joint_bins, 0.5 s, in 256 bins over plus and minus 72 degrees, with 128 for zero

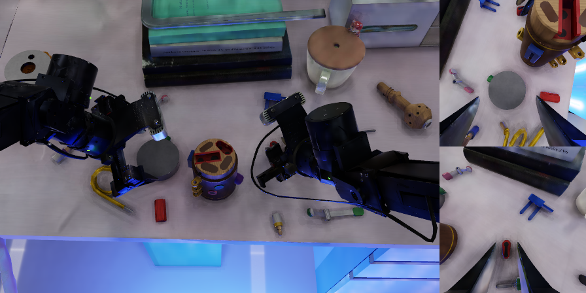R joints 29 100 44 13 -5 -4, 366 -95 16, 59 40 -70, 56 -83 0, 33. L joints -12 100 62 -30 25 54, 338 132 47, 17 -53 -83, -96 -30 -1, 87. Camera 6 3 682, 48 1 -88, 0 -100 -1

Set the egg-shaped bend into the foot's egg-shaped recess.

128 129 128 129 127 128 78 128 128 128 128 128 128 254
